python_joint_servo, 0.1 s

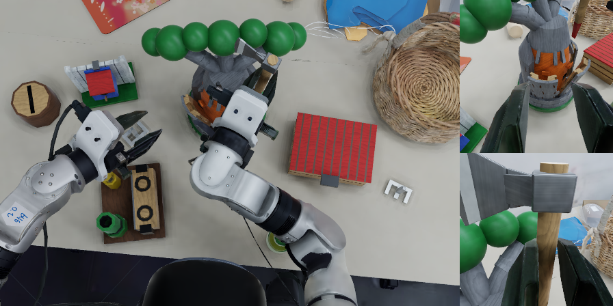R joints -65 -8 37 -5 46 23 -92, 387 -46 234, 92 -40 -2, -40 -91 -10, 14. L joints -17 82 4 -27 -78 28 -15, 310 122 193, 67 -66 -32, -70 -71 0, 32. Camera 96 -14 917, 24 2 -97, 7 -100 0
right.servo_j([-1.132, -0.148, 0.653, -0.082, 0.804, 0.404, -1.598])
right.gripper.move(0.014)
left.servo_j([-0.290, 1.432, 0.069, -0.465, -1.367, 0.489, -0.255])
left.gripper.move(0.032)

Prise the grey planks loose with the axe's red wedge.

right.servo_j([-1.118, -0.138, 0.667, -0.066, 0.779, 0.368, -1.581])
right.gripper.move(0.000)
left.gripper.move(0.033)
